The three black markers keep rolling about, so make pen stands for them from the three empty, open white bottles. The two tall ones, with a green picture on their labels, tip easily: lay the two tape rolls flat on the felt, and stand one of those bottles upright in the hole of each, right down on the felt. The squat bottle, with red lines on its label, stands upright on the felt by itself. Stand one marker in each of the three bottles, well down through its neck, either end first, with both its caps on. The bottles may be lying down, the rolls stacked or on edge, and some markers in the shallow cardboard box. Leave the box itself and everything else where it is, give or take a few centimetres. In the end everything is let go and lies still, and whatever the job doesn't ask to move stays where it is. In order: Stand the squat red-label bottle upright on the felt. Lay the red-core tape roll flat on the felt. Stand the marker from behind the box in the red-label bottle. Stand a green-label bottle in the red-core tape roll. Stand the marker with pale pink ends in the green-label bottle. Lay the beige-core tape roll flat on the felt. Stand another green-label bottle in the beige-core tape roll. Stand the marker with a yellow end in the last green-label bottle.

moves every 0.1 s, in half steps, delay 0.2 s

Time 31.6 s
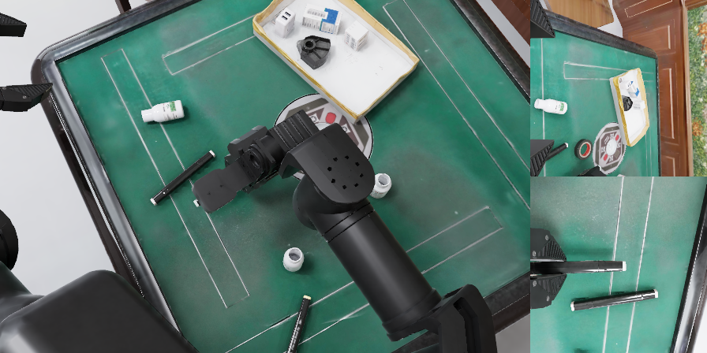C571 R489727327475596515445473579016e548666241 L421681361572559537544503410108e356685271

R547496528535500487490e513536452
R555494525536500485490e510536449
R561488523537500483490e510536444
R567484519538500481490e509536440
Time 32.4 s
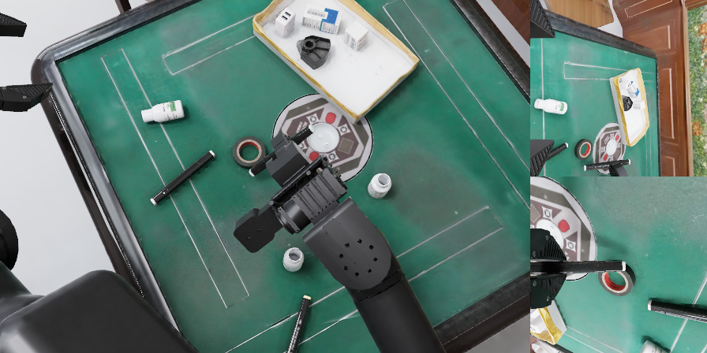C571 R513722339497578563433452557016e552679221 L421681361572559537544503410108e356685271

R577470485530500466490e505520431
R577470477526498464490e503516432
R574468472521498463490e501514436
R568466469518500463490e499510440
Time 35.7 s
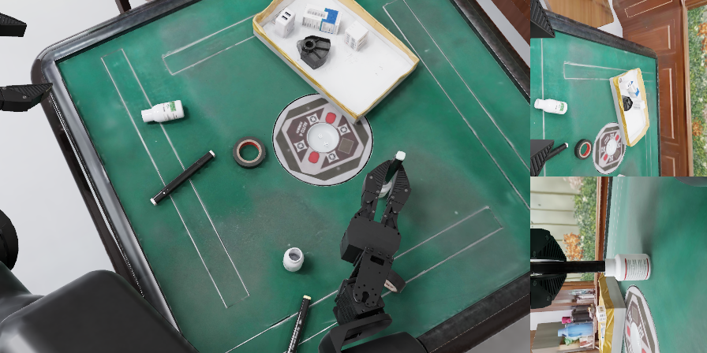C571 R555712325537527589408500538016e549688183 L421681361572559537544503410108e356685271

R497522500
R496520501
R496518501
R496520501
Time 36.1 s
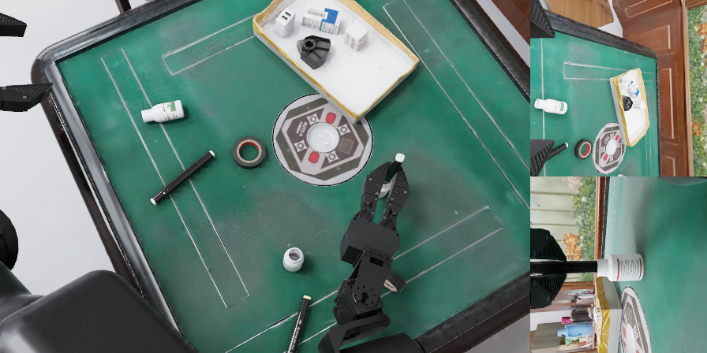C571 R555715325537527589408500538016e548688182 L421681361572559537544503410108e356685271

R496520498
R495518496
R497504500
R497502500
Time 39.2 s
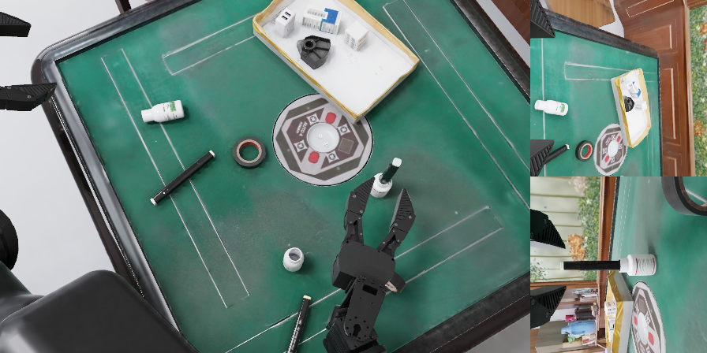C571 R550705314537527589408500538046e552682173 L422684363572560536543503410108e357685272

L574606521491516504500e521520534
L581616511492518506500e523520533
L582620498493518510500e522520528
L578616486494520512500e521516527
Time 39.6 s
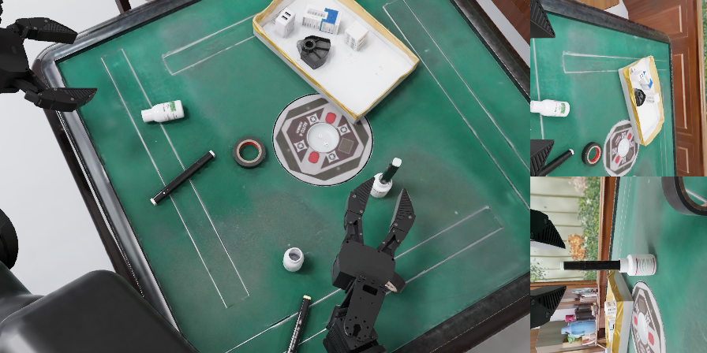C571 R550704314537527589408500538046e552682173 L434702369572563528536500407108e361689278

L571600479495520511500e519514523
L554580479496516508500e516510516
L533548484498510504500e509506509
L513520494e504502502
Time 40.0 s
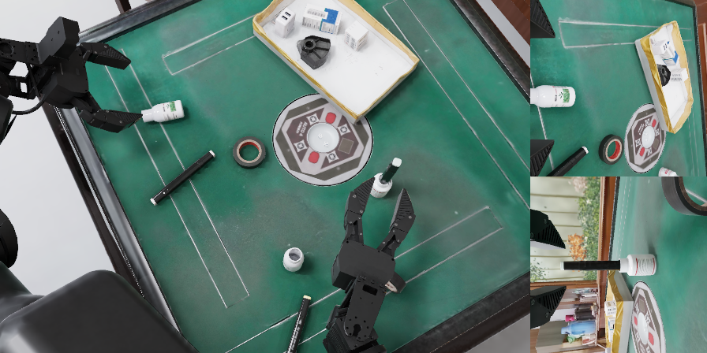C571 R550704314537527589408500538046e552682173 L449726366570570515522499402108e365692283

L503504500
hold
hold
hold
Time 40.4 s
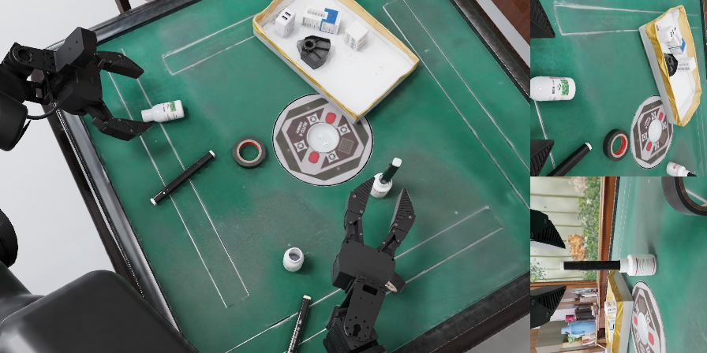C571 R550704314537527589408500538046e552682173 L451728365570570514521499402108e365693283

L502510499501500502460
L502518499501500502460
L500520497498500501460
L498520497497500500474
L499518498500500500490
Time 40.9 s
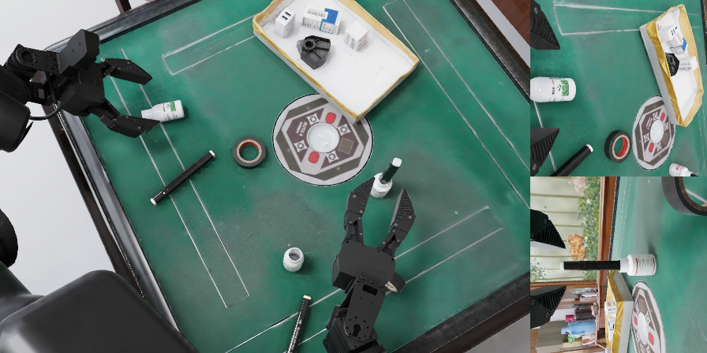C571 R550704314537527589408500538046e552682173 L451730365569571514520500402072e366693283

L499518498
L500516497
L499514498
L499514498
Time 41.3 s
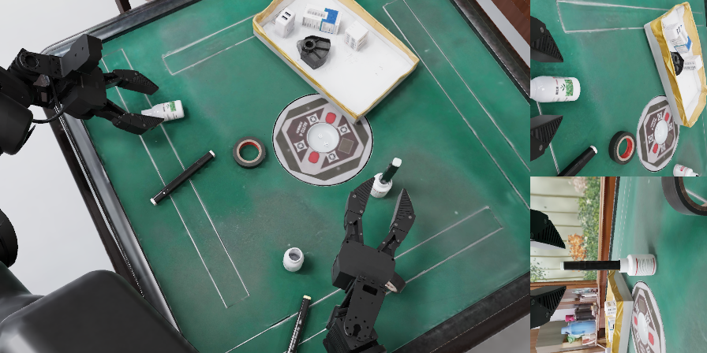C571 R550704314537527589408500538046e552682173 L451733365569571514520500402063e366693283

L499512498
L499510498
L499510498
L499510498
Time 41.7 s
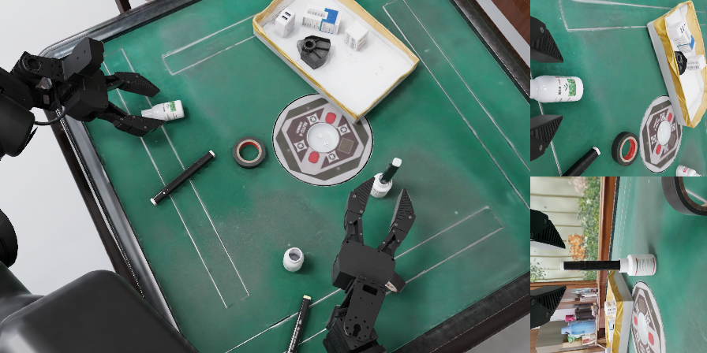C571 R550704314537527589408500538046e552682173 L451735365569571514520500402063e366693282

L499508498
L499508498
L499508498
L499508498
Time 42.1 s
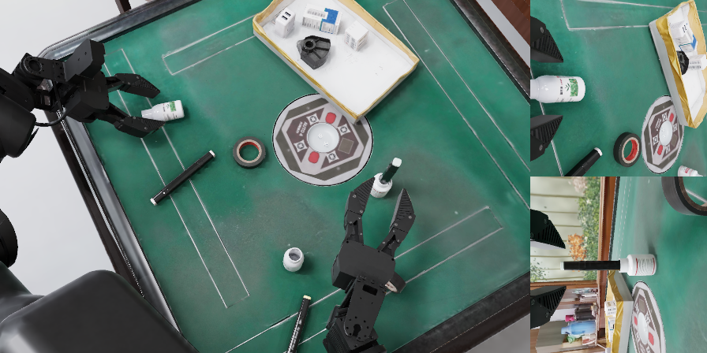C571 R550704314537527589408500538046e552682173 L451736365569571514520500402063e366694282

L499508498
L499508498
L499508498
L499508498
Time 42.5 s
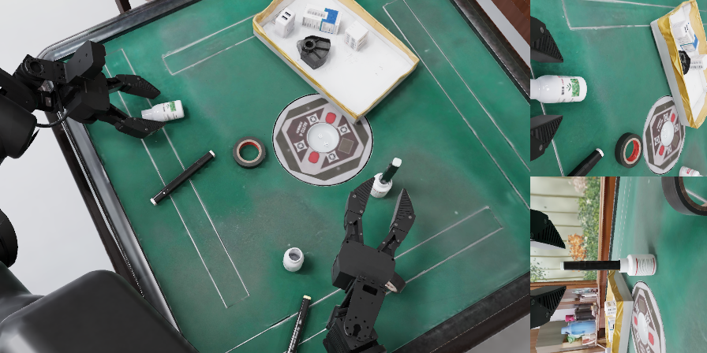C571 R550704314537527589408500538046e552682173 L451737365569571514520500402063e366694282

L499508498
L499508498
L499508498
L499506498
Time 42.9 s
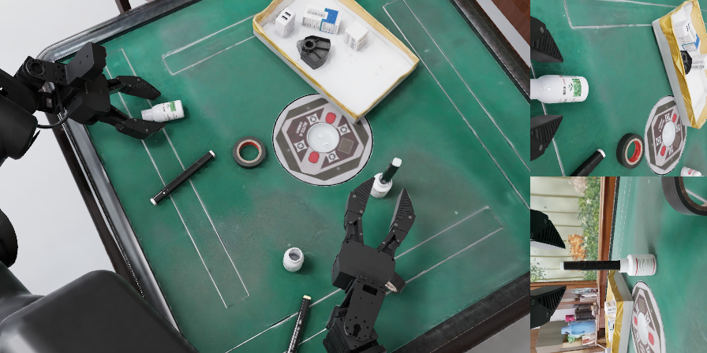C571 R550704314537527589408500538046e552682173 L451738365569571514520500402063e367694282

L499504498
hold
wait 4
L500502500500500500461
L500500500500500500462
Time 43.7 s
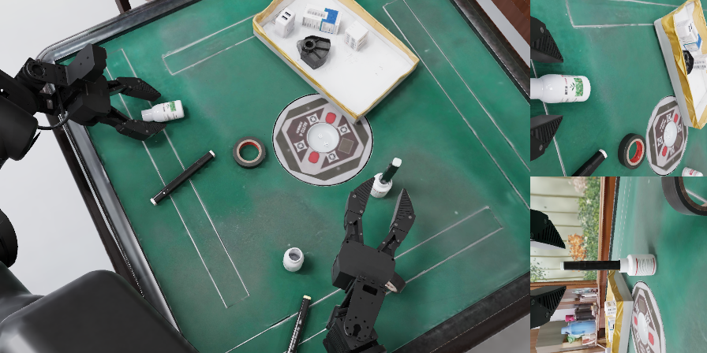C571 R550704314537527589408500538046e552682173 L451739365569571514520500402063e367694281

L500500500500500500470
L500500500500500500488
L500500500500500500491
L500500500500500500491
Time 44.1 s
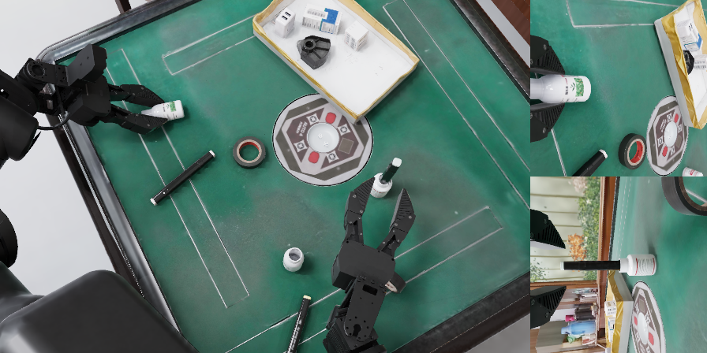C571 R550704314537527589408500538046e552682173 L451739365569571514520500402034e367694281

L500500500500500500491
L500488500
L500476500
L500466500
L501466502
L501466502
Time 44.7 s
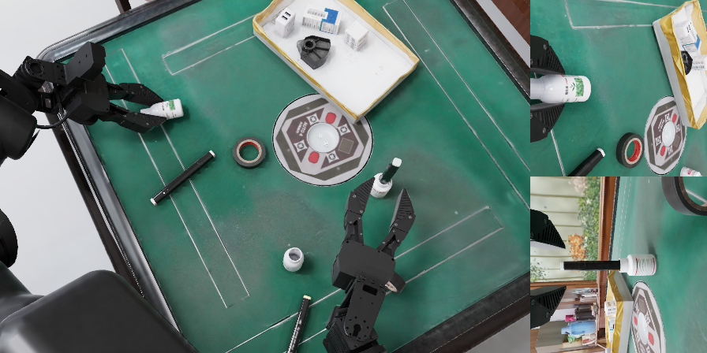C571 R550704314537527589408500538046e552682173 L451737365569571514521499402035e366694282

L501468502
L503478500
L503490500
L503494500
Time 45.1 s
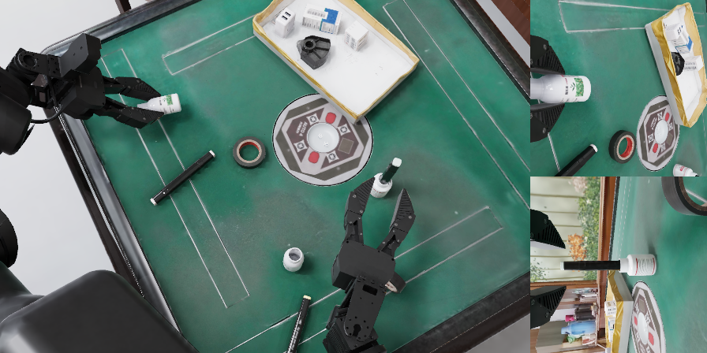C571 R550704314537527589408500538046e552682173 L451731365569571514521500402035e366693283

L501496502
L501496502
L501496502
hold
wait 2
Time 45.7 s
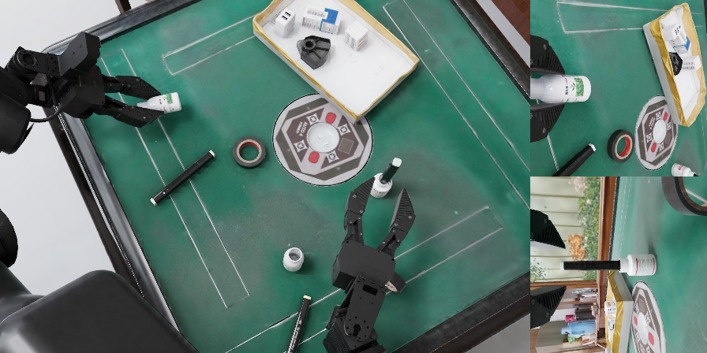C571 R550704314537527589408500538046e552682173 L451731365569571514521500402035e366693283

hold
L504498499e501500502
L513494501507506500490e503502505
L527486500514514500490e507504507
L540482501521520502490e512508514
L553478499527526503490e516508518
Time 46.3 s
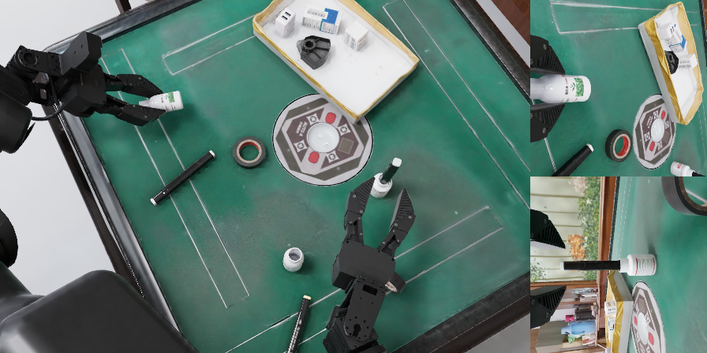C571 R550704314537527589408500538046e552682173 L454729365570570515516505401035e366693284

L565472491534532503490e518510519
L573468485538536505490e519510521
L579466476542542507490e523510525
L583466465547548508490e526510526
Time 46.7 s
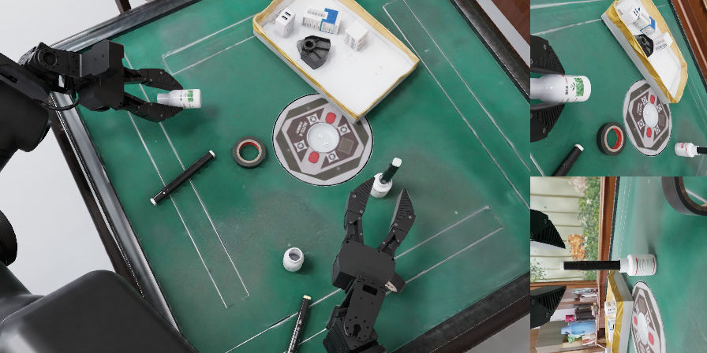C571 R550704314537527589408500538046e552682173 L465724364571569516495528404035e370695288

L584470455551550510490e527510528
L581474448552552512490e528510529
L576480444553556516490e530508532
L567490443555556520490e531508534
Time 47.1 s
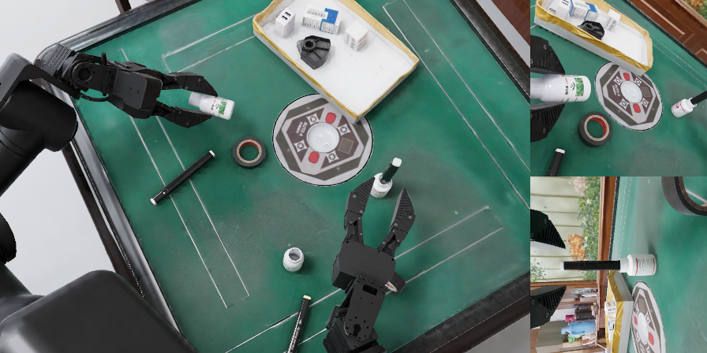C571 R550704314537527589408500538046e552682173 L481717356571569516460557428035e375697293

L559496441559556522490e530506532
L547504442559556524490e529504531
L539510451560554526490e530502532
L527514462560550529490e529500531
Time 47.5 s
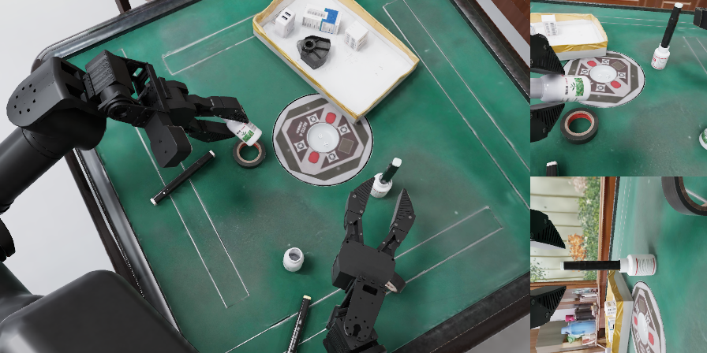C571 R550704314537527589408500538046e552682173 L492717345565573518430568479035e381698299

L518516470558546530490e528500529
L512516482557544528490e527498528
L506516491554540528490e526498526
L501512502550534529490e523496525
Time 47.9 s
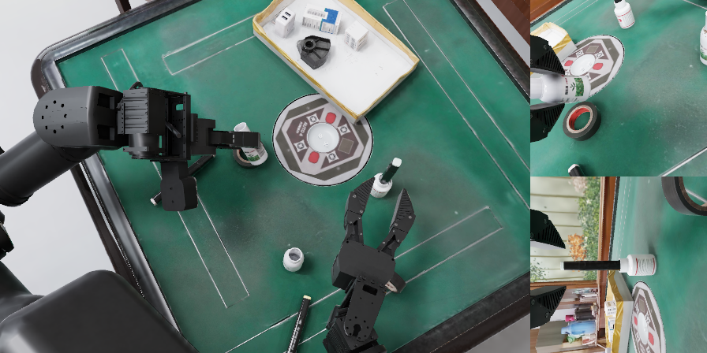C571 R550704314537527589408500538046e552682173 L496721340557576530418549531035e386698305

L499508506546528526490e521496522
L498504511542524522490e517496517
L495502511535522519490e513496515
L496498512529516516490e512496514
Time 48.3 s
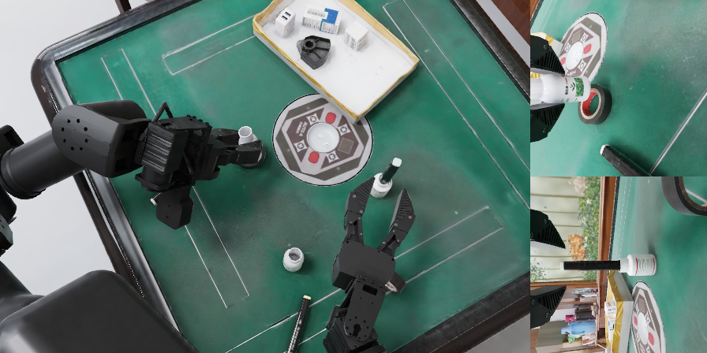C571 R550704314537527589408500538046e552682173 L495723342551575543421521557035e390697309

L498496511521510512490e510498510
L501498504512506506490e506498505
L501498502504502502490e501500502
hold
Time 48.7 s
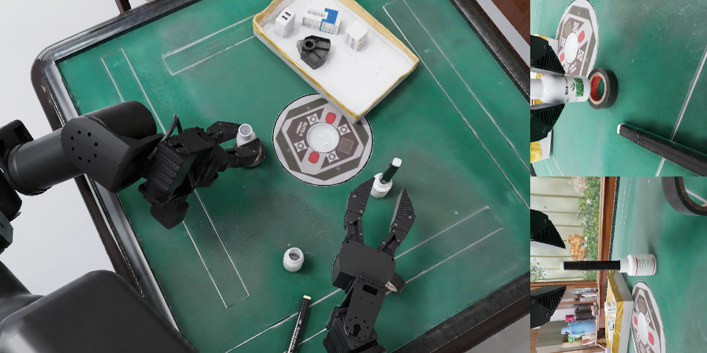C571 R550704314537527589408500538046e552682173 L494723344548571552426501567035e392697312

hold
hold
hold
L502508499
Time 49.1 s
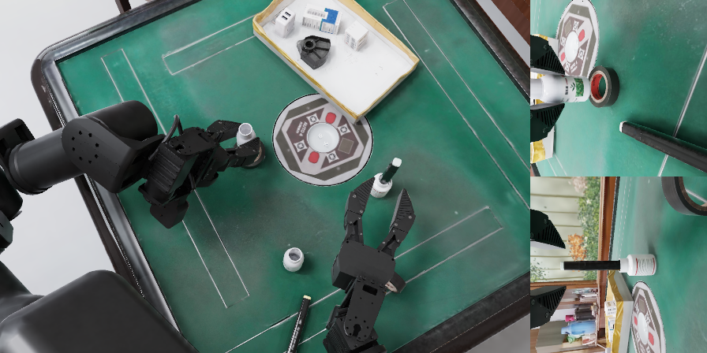C571 R550704314537527589408500538046e552682173 L494723344547571552426500567035e392696312

L502516499
L503520498
L502518496
L502516496
L502514499
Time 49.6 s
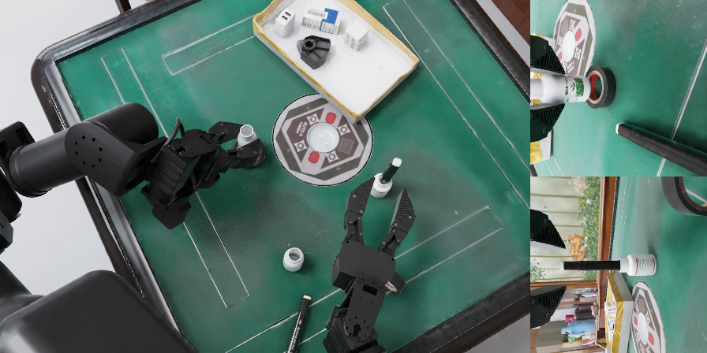C571 R550704314537527589408500538046e552682173 L494725344548571552426500567035e392697311

L502512499
L500510497
L500510497
L500510497
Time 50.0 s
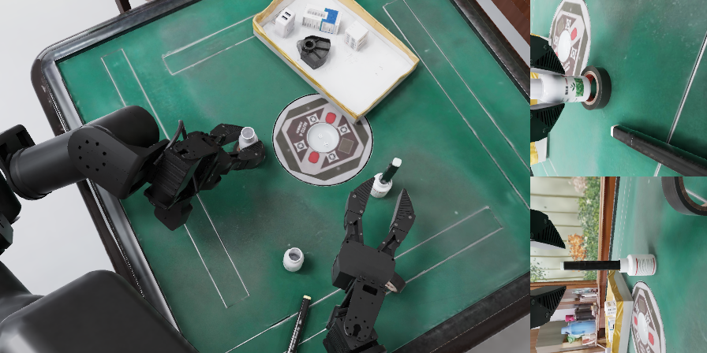C571 R550704314537527589408500538046e552682173 L495728344548571552426500567035e392697310

L499510498
L499510498
L499510498
L499508498
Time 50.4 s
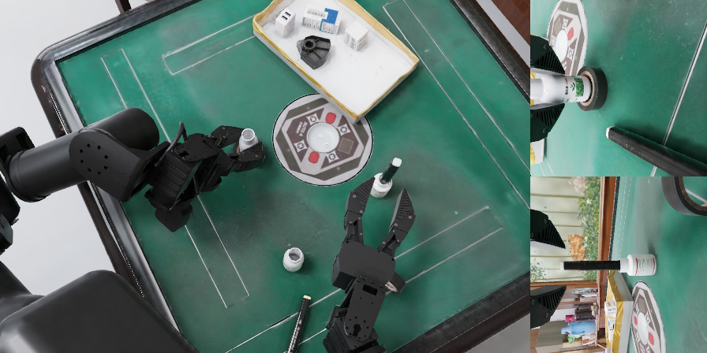C571 R550704314537527589408500538046e552682173 L495729344548571552426500567035e391697310

L499508498
L500508500
L500508500
L499506498
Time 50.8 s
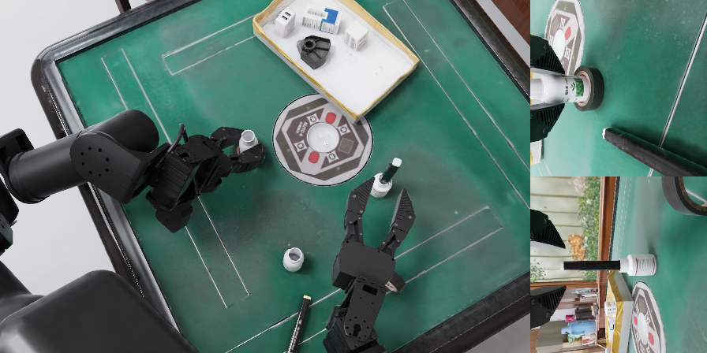C571 R550704314537527589408500538046e552682173 L495730344548571552426500567035e391698309

L500506497
L500508497
L500508497
L499508498
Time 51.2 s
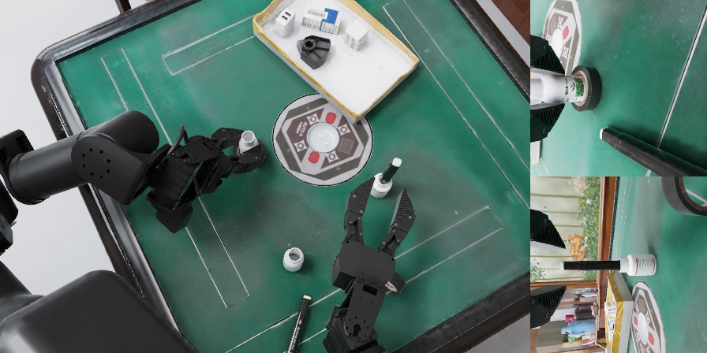C571 R550704314537527589408500538046e552682173 L495731344548571552426500567035e391698309

L500506500
L500504500
hold
hold
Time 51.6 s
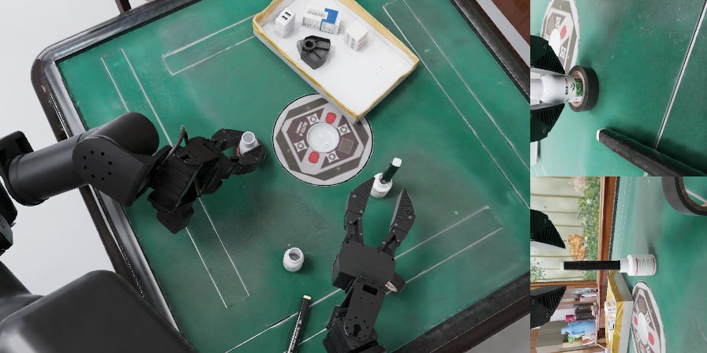C571 R550704314537527589408500538046e552682173 L495732344548571552426500567035e390698308

hold
L499502498502500499529
L499502498502500499529
L500500497500500500523
L500498500500500500509
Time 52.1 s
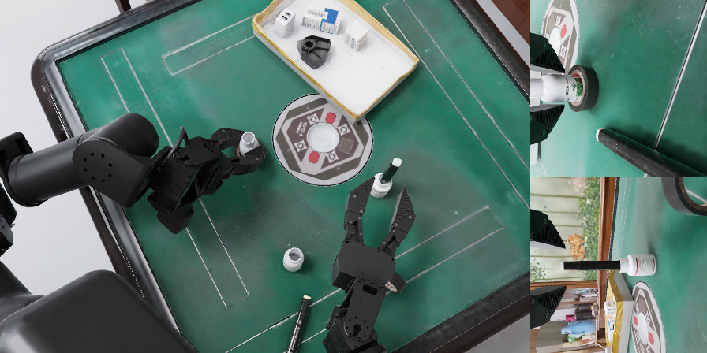C571 R550704314537527589408500538046e552682173 L495733344548570553426500567046e390698308

L497488495
L491478491
L489474491
L489474491
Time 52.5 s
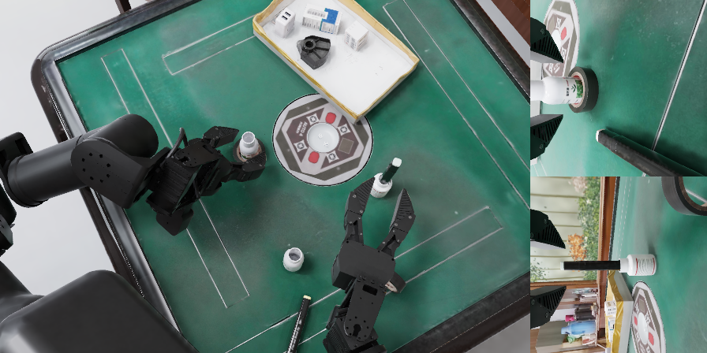C571 R550704314537527589408500538046e552682173 L494731343548571552426500567061e390698308

L490478493
L490478493
L490476493
L490474490
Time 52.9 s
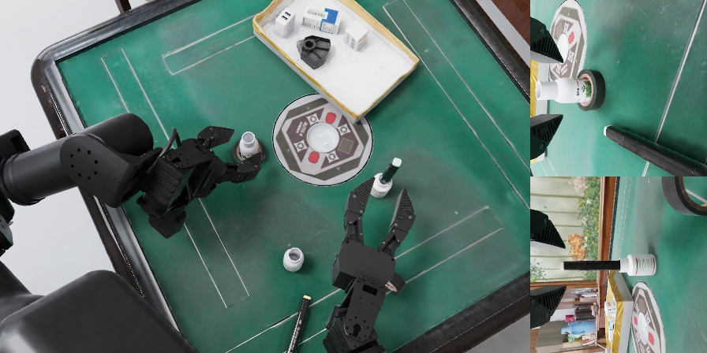C571 R550704314537527589408500538046e552682173 L492726341548571552426500567061e389697309

L490472493
L491474494
L496484498
L498494501
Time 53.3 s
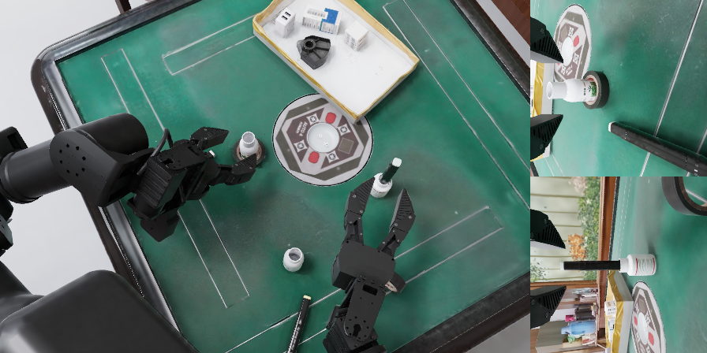C571 R550704314537527589408500538046e552682173 L490722339548571552426500567061e389697309

hold
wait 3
L482512498496500505500e487494499
L433538489488504514500e447480494
L381560474477508523500e406456488
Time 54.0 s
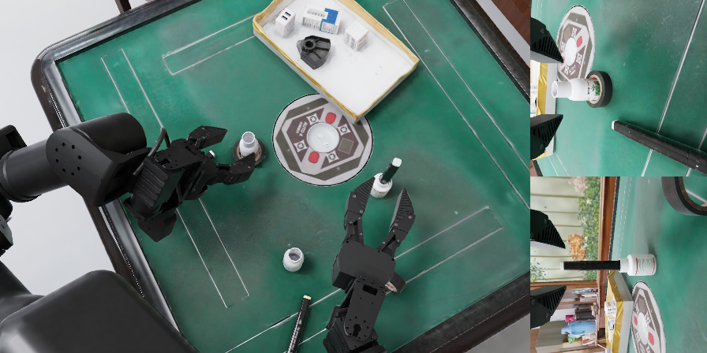C571 R550704314537527589408500538046e552682173 L489721339548571552426500567061e387695310

L356560460474512528500e391438489
L370542458477512526500e407432493
L412522469486510518500e440450498
L462508488494504509500e476478500
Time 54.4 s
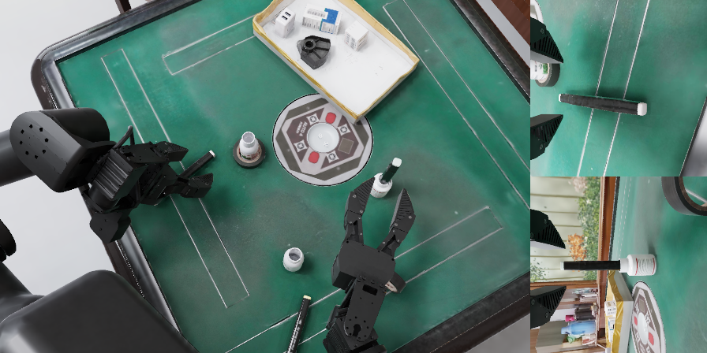C571 R550704314537527589408500538046e552682173 L464732330538586534432501573061e371687308

L490502497
hold
hold
hold
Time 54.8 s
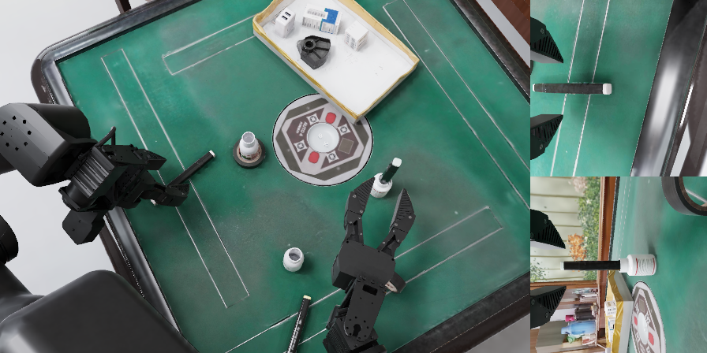C571 R550704314537527589408500538046e552682173 L460733329535588531433500575061e366682308

L500506500500500500479
L500512500500500500479
L500516497500500500483
L500514497500500500493
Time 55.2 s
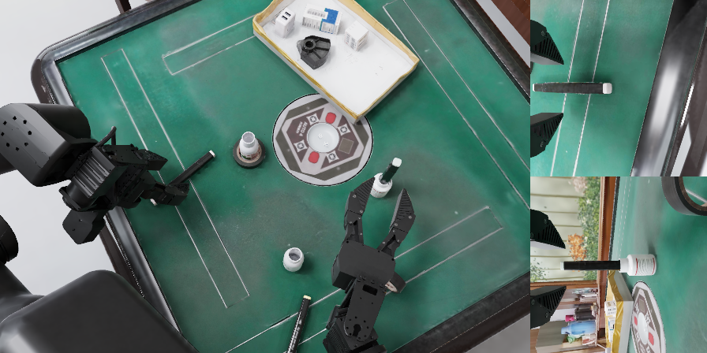C571 R550704314537527589408500538046e552682173 L460734329535588532433500575052e366683308

L500512497
L499512498
L499510498
L499510498
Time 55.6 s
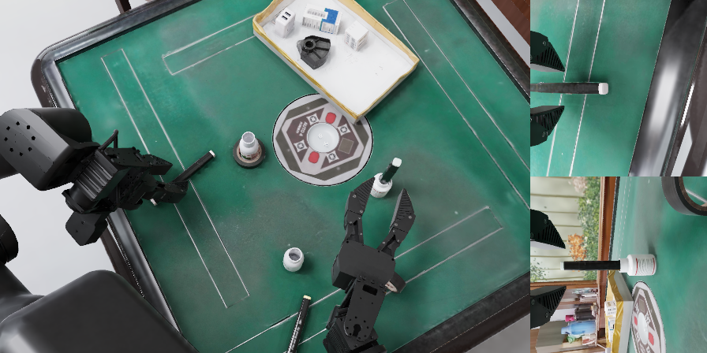C571 R550704314537527589408500538046e552682173 L460736329535588532433499575041e366684306

L499510498
L499508496
L500508497
L499508498
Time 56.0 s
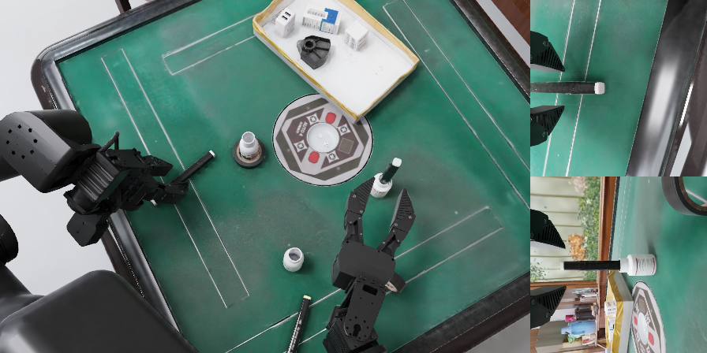C571 R550704314537527589408500538046e552682173 L460737329535588532433499575041e366684305

L499508498
L499506498
L500506500
L499506498
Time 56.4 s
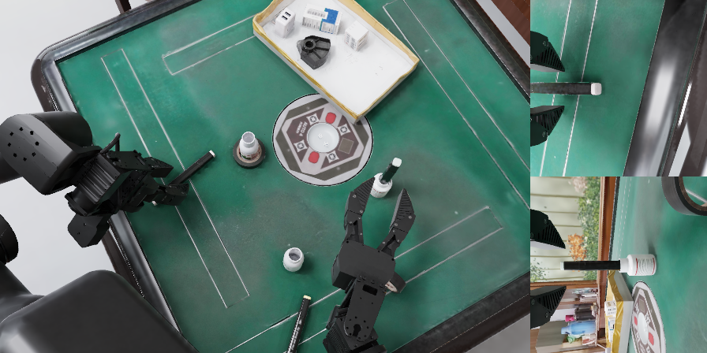C571 R550704314537527589408500538046e552682173 L460739329535588532433500575041e366685305

L499508498
L500508497
L499508498
L500506497
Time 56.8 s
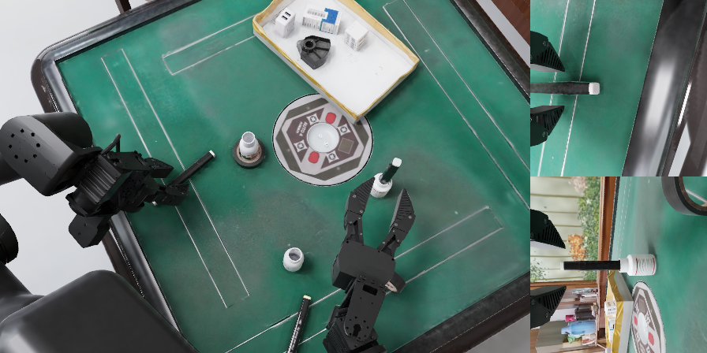C571 R550704314537527589408500538046e552682173 L460740329535588532433499575041e366685304

L499506498
hold
hold
hold
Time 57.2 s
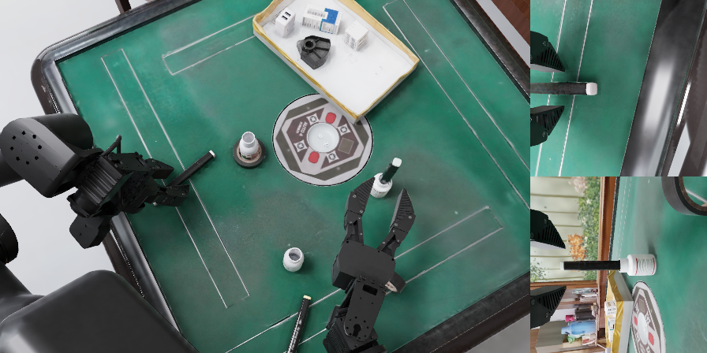C571 R550704314537527589408500538046e552682173 L460741329535588532433500575041e366686304

hold
L500500500499500498467
L500500500499500498467
L500500503500500500476
L500500500500500500492
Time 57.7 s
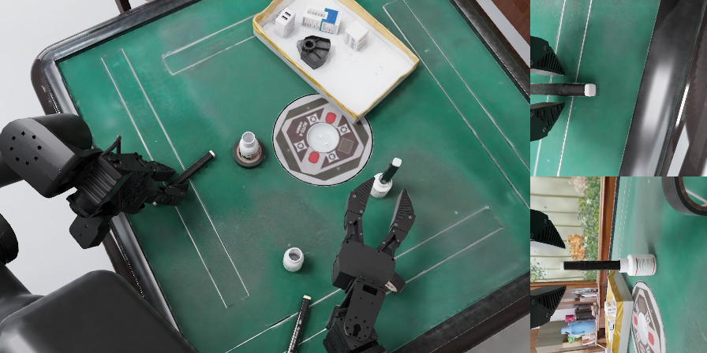C571 R550704314537527589408500538046e552682173 L460741329535588531434500575024e366686303

L500500500500500500493
L500500500500500500493
L500500500500500500493
L500488500
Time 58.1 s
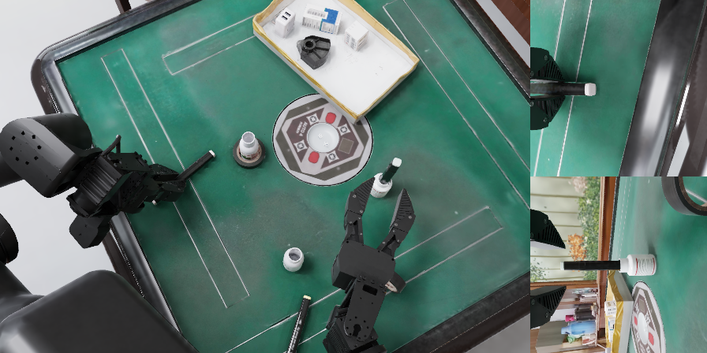C571 R550704314537527589408500538046e552682173 L460741329535588531433500575016e366685304

L500476500
L502468503
L502466503
L502466503
L502478503
